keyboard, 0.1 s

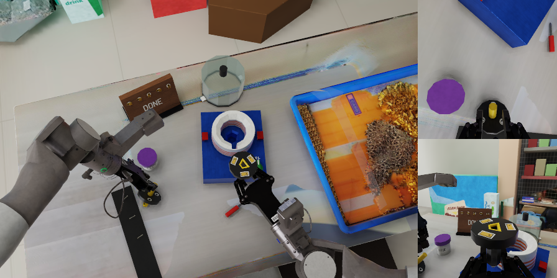R 73 840 249, -59 -1 81, 81 0 59, 20. L -147 914 241, 43 90 -6, 58 -33 -74, 29. Camera 985, 0 93 36, 100 0 0

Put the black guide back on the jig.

R> x20 L> d1 f3 s1 k1 e1 l1
